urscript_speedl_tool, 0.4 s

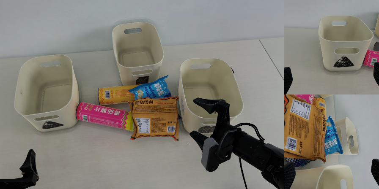R 151 536 291, -62 35 70, -2 -90 44, 105. L -333 537 178, -14 29 95, 98 -7 16, 105. Camera 728, 0 82 57, 100 0 0

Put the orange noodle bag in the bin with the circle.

speedl(in_tool([0.011, -0.062, 0.038, 0.18, 0.23, -0.56]), a=5) # right
rq_move(1) # right
speedl(in_tool([0.000, 0.000, 0.000, 0.00, 0.00, 0.00]), a=5) # left
rq_move(0) # left
